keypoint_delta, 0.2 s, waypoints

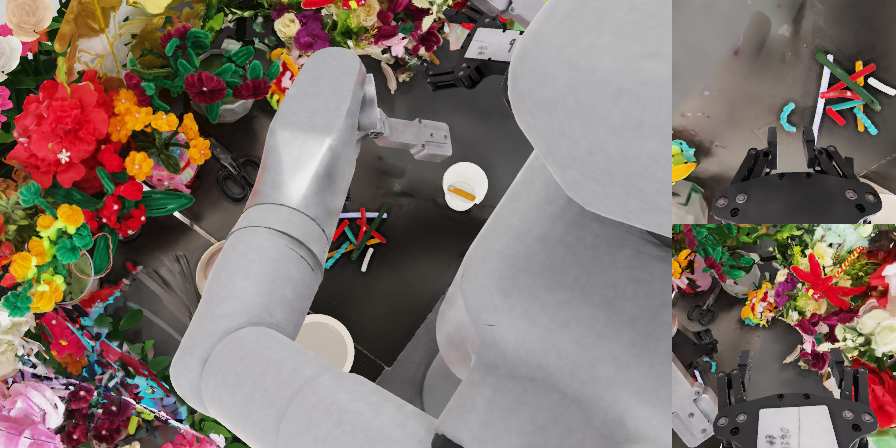R 121 1020 514, -73 56 39, 46 -3 89, 70. L 3 1194 407, 2 100 1, 11 1 -99, 22. Camera 1249, 0 96 28, 100 0 0

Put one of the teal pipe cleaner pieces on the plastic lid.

L495506501499500493495500501
